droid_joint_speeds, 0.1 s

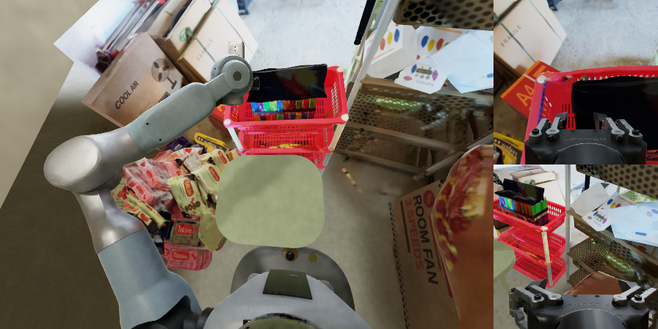R joints -141 33 137 91 47 -33 -80, 297 -574 864, 71 38 -59, 49 -87 3, 104. L joints 128 58 -106 -84 -146 31 -62, 701 138 757, 63 4 -77, -2 -100 -7, 40. Camera 163 -2 1330, 36 20 -91, 7 -98 -19

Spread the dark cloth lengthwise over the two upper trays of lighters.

[0.00, 0.00, 0.00, 0.00, 0.00, 0.00, 0.00, 0.00, 0.00, -0.02, -0.01, 0.00, -0.01, 0.02, 0.00, 0.59]
